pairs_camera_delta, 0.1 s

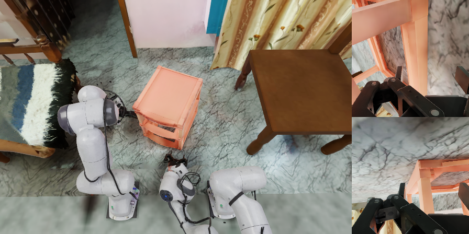R 12 241 1197, 18 -40 90, -96 -26 7, 76. L -259 4 1330, 79 29 54, -57 6 82, 78. Camera 1232, -1 -49 -87

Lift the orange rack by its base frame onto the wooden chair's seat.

R: position x=-5 y=-11 z=+8 rotation rx=+2.0 ry=-1.6 rz=+1.5 grip=+1 | L: position x=+6 y=-4 z=+4 rotation rx=+1.6 ry=+2.1 rz=-1.2 grip=+1
